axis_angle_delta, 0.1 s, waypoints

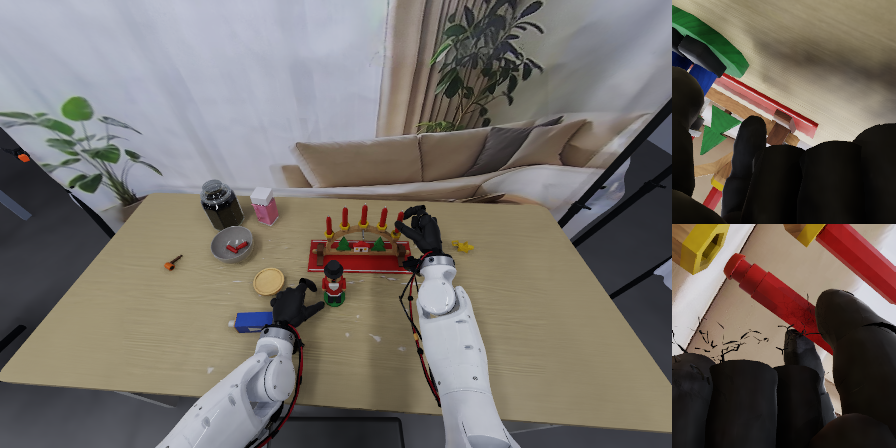R 586 -189 186, 60 78 18, -79 61 1, 13, tips 15 -138 198, 21 -148 187, -4 -128 129, 4 -129 100, 23 -132 101. L 425 48 37, 38 -82 -42, 91 42 0, 33, tips -18 138 197, -5 174 189, -21 138 96, -6 135 87, 11 128 81. Camera 90 -17 708, 67 1 -74, 1 -100 -1

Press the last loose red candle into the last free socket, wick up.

right position: 0.1 0.1 -1.2; rotation: -0.95 0.31 -0.01 0.3; gripper: 0.0; thumb: 0.0 0.0 0.0; index: 0.0 0.0 0.0
left position: 0.0 0.1 0.0; rotation: 0.95 -0.32 -0.01 0.9; gripper: 3.1; thumb: 0.0 -0.1 0.0; index: 0.0 0.0 0.0; little: 0.0 0.0 0.0
